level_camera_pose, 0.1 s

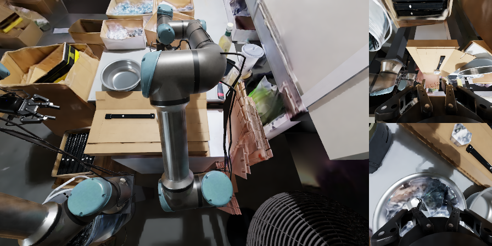R -131 688 731, -17 98 -12, -82 -21 -54, 76. L -577 594 329, 89 45 2, -2 0 100, 50. Camera 754, 2 90 43, 100 -3 0
R467672433483598488418479446076 L356648332589545502498500600050

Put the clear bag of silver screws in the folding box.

R467675433483598488418479446076
